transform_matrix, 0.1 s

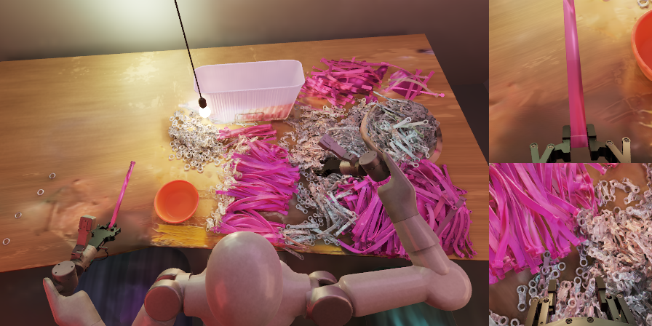R 460 -280 229, 34 41 -85, 80 -59 3, 42. L 211 548 140, 74 -6 -67, -13 -99 -5, 18. Camera 55 3 1198, 39 2 -92, 3 -100 -1
right matrix: 0.490 0.803 0.339 0.460 0.689 -0.595 0.414 -0.280 0.534 0.031 -0.845 0.229; gripper: 0.042
left matrix: 0.661 -0.128 0.739 0.211 -0.124 -0.990 -0.061 0.548 0.740 -0.051 -0.671 0.140; gripper: 0.018

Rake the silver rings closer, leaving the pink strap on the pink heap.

right matrix: 0.551 0.740 0.385 0.459 0.612 -0.672 0.417 -0.308 0.567 0.006 -0.824 0.232; gripper: 0.043
left matrix: 0.666 0.072 0.742 0.189 0.003 -0.996 0.095 0.610 0.746 -0.061 -0.664 0.141; gripper: 0.000
